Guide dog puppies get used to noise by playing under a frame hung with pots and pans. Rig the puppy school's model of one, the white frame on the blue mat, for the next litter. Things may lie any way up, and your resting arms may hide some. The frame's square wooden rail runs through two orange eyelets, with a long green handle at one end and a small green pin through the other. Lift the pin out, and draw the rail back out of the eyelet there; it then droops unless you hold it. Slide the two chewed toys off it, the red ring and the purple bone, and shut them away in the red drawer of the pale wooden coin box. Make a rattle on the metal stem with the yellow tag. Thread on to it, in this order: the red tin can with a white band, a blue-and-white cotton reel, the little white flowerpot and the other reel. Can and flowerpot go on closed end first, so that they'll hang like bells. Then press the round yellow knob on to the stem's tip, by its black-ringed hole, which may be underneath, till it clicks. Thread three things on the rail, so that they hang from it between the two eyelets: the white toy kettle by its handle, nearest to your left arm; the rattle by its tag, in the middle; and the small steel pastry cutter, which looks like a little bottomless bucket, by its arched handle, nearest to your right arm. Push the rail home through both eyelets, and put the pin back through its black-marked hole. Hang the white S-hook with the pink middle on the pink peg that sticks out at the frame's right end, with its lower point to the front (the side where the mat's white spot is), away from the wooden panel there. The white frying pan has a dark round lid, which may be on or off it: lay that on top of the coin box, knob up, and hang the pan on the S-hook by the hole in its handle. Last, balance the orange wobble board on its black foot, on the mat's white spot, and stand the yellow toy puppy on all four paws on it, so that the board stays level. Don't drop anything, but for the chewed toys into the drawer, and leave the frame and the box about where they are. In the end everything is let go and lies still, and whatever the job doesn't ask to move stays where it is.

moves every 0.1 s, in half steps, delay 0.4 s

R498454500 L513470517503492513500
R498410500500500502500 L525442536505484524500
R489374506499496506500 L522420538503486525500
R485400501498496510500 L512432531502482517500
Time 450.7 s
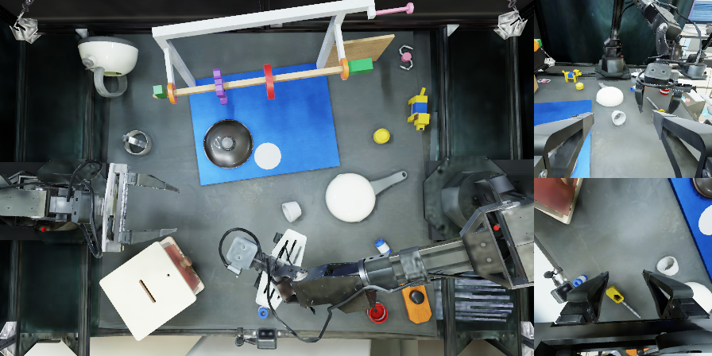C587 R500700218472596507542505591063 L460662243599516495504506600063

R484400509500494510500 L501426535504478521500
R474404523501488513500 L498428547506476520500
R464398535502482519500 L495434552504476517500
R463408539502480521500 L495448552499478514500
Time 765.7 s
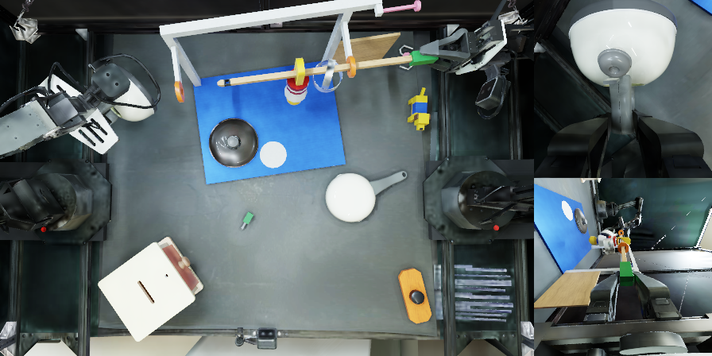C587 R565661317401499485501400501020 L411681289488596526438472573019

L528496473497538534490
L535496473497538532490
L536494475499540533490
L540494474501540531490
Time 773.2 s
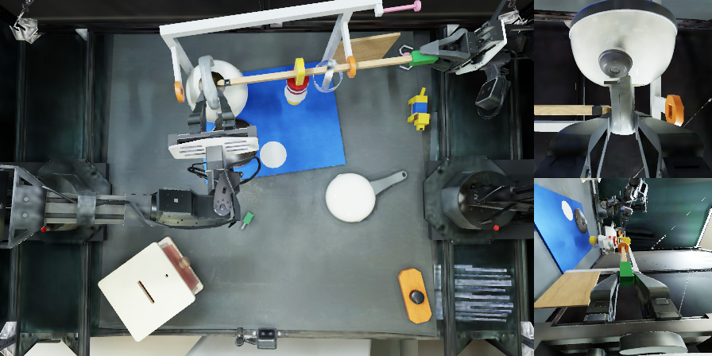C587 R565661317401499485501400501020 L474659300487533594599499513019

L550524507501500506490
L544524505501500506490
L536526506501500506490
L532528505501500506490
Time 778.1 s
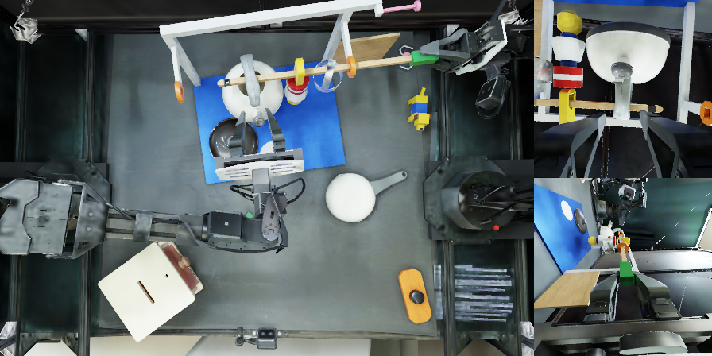C587 R565661317401499484501400501020 L493661289490533594598488515036

L500512473497496456500
L498512473497496456500
L497512475498494454500
L497516475495494456500
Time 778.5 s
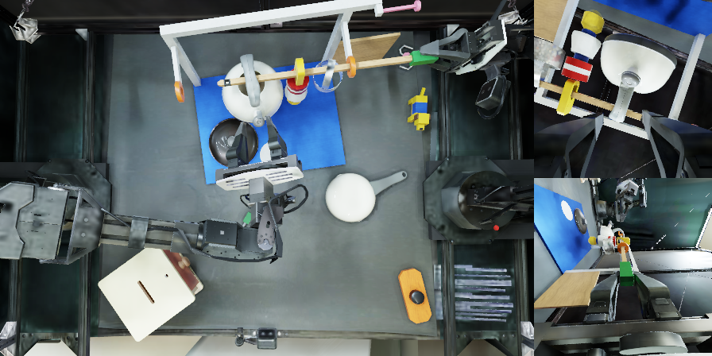C587 R565661317401499484501400501020 L493663286496534594590461518043

R484498499 L497518477495494456506
R471498494498498500490 L497518477495494456506
R460498493 L496520479495492456506
R455498490 L496520479493492456500
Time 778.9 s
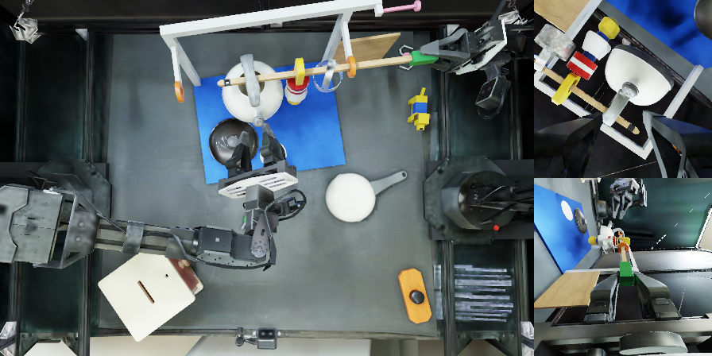C587 R565661317401499484501400501020 L492666283501536593575438523043

R455498488500496500490 L496520479493492456500
R457498491 L494520478493492456500
R457498491500496502490 L494522480493492456500
R455498490 L494524482493492456500
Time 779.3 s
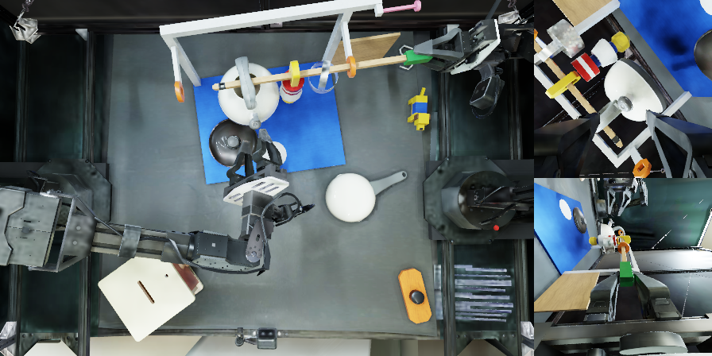C587 R560661317401499485501400501020 L492671280506537593554421528051

R468500489 L496524483493490458500
R481500492 L494524482493490458500
R491500494 L493526484491490457500
R493500494 L491528486491490457500
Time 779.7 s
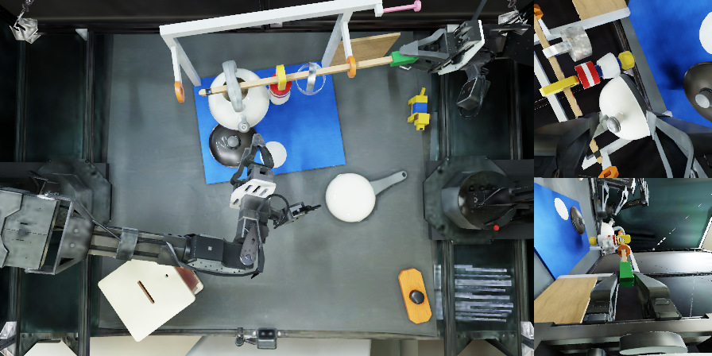C587 R554661316401499484501400501020 L491675278510538592528410534051

R493498494 L491526486491490459500
R493500494 L491526486491488459500
R493500494 L490524488491488459500
R493500492 L490526490489488459500
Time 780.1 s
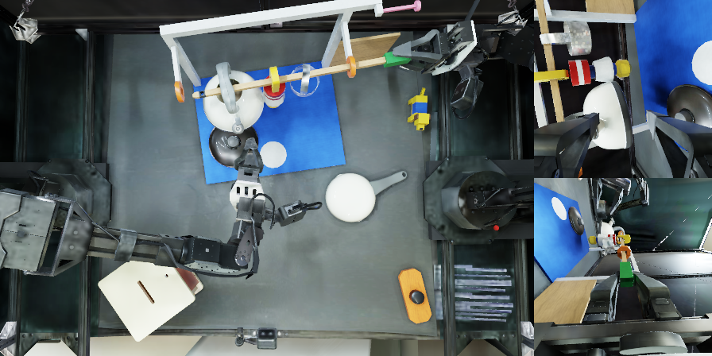C587 R552661316401499483501400501020 L490681276513539591501408540051

R493500494 L488526489489488459500
R493500494 L488526491489486459500
R493498492 L485526493490486461500
R493500494 L485526495490486461500
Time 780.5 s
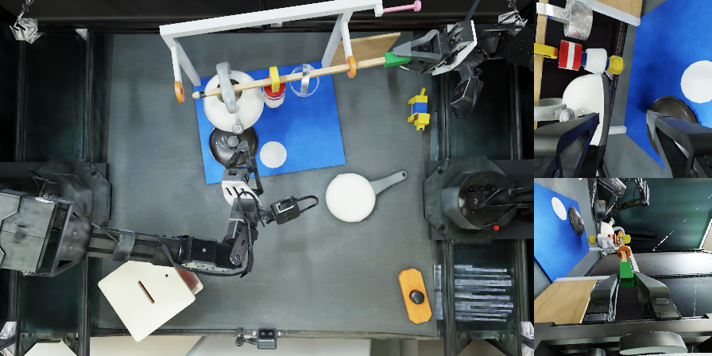C587 R552661316401499483501400501020 L488686276515541590474414544051

R493500492 L485526495488486461500
R493500494 L482526498488484461500
R493500494 L481524502488482461500
R493500492 L480524506490482463500
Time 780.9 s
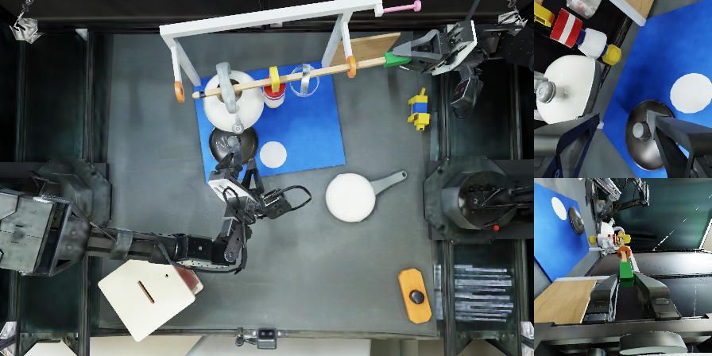C587 R552661316401499483501400501020 L486691275517543589448427545051

R493500492 L480524506490482463500
R493500492 L478524507487482464500
R493498494 L482516506493488478500
R495500495 L484514507494488480500
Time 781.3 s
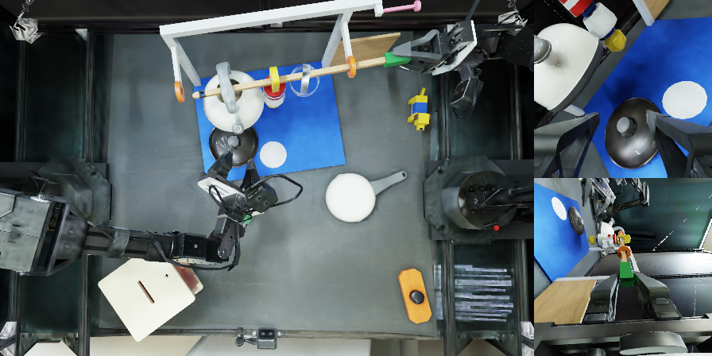C587 R552661316401499483501400501020 L484696275519545588427447543051

R495500495 L485514505493488478500
R493500494 L482516506493488478500
R493500494 L486508507495492487500
R495500495 L487508505494492489500
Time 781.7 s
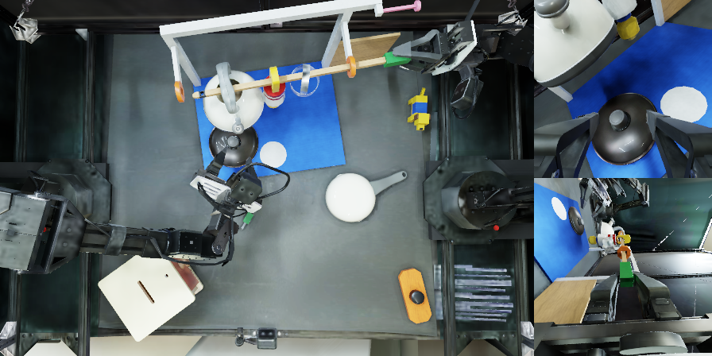C587 R552661316401499483501400501020 L482699276519546587415463538051

R495500493 L487510505495490485500
R493500494 L484512507494488480500
R495500495 L484512507495490485500
R493500494 L489508506498494491500
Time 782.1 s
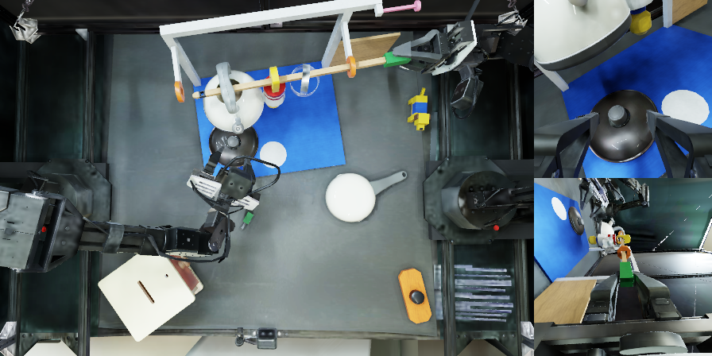C587 R552661316401499483501400501020 L480701277520547586410475535051

R495500495 L491502502
R493500494 L494502501
R493500494 L494502501
R493500492 L494502501
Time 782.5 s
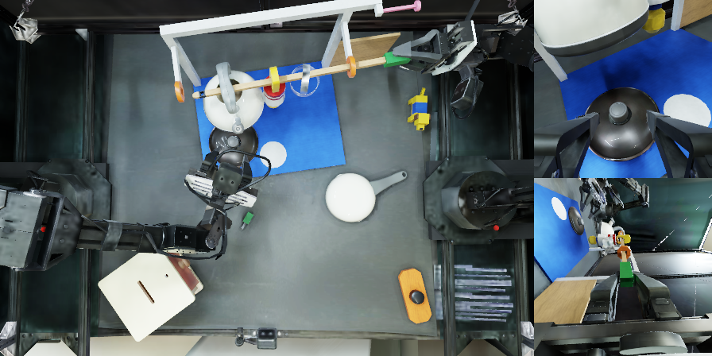C587 R552661316401499483501400501020 L479703277520548585406485530051

R493500494 L494500501
R493500494 L494502501
R495498495 L494502501
R493500494 L496500499
R493500494
R493500494 L496500499
R493498492 L496500501
R495498495
R493500494 L496500501
R493500494 L496500501
R493498492
R493498492
R493500494
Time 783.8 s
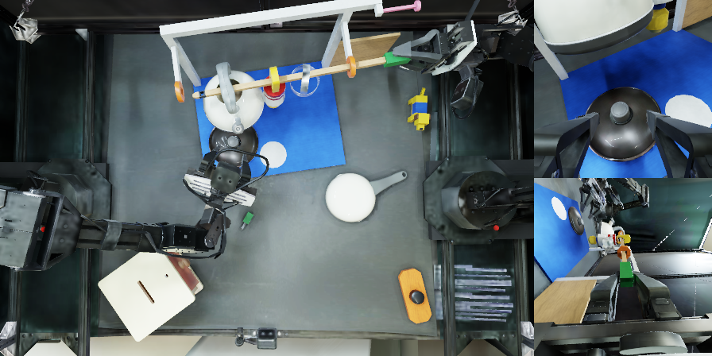C587 R552661316401499483501400501020 L478703278520548586406486530051

R492500492 L500518510495496493500
R490500490498500500490 L500530518494494489500
R490498490 L499534522494494489500
R488498489500502502490 L498536520495494493500
R488500489 L498536518495496495500
R488500489 L497532516497498497500
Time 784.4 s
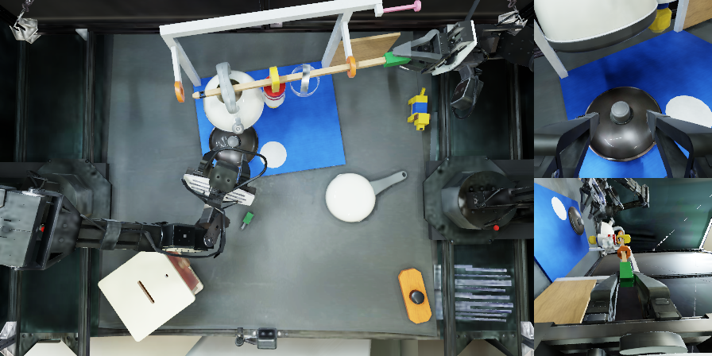C587 R552661316401499484501400501020 L478704279520549585404491528051

R488498489500500500490 L497528516498498498500
R490498490 L498526510498498500500
R490498490 L498526510
R492500490 L498526508
